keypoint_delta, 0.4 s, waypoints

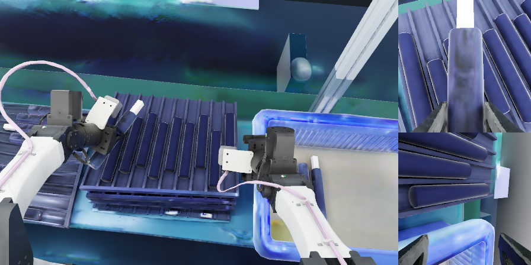R 137 783 352, -24 71 66, 3 -67 74, 62. L -208 776 395, 37 80 47, 87 -12 -47, 31. Camera 1051, 2 89 46, 100 -2 0

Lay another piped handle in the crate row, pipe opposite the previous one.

R476497506463482511437457495 L542490510512494477574488458
